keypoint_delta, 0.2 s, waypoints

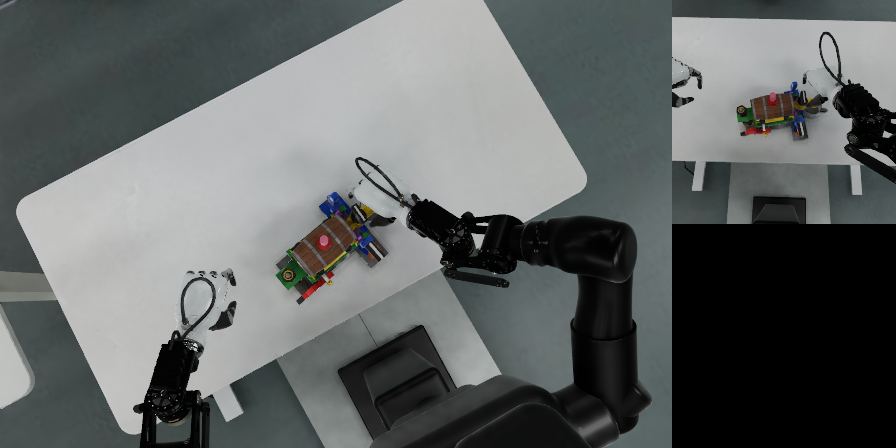R 54 1214 161, -52 77 -36, -60 -3 80, 60, tips -68 120 184, -63 191 194, -65 125 143, -84 131 131, -103 137 120. L -187 1151 -5, 50 86 9, -4 -8 100, 28, tips 38 113 195, 41 174 210, 45 124 155, 66 127 146, 87 134 139. Camera 1395, 0 99 11, 100 0 0

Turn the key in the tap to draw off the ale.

R500500500497500504503500497t500499500i500501500 L457490454475506523482512512t500501500
